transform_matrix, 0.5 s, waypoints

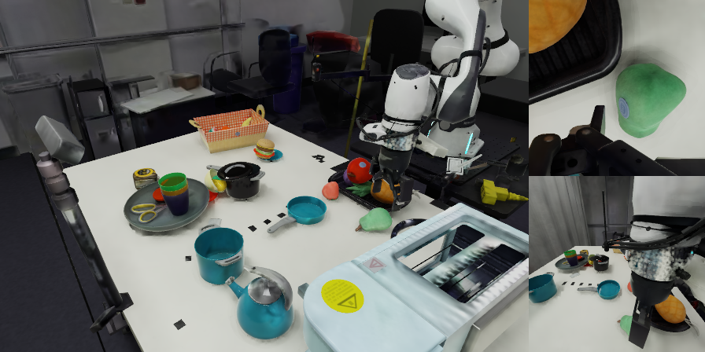R 529 111 90, 0 -1 -100, 36 93 -1, 88. Camera 1254 546 622, -52 -69 -50, -80 60 -1
matrix: -0.934 0.357 0.001 0.529 0.357 0.934 -0.012 0.111 -0.005 -0.011 -1.000 0.090; gripper: 0.088

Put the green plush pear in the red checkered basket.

matrix: -0.967 0.253 -0.004 0.532 0.253 0.967 -0.005 0.109 0.003 -0.006 -1.000 0.014
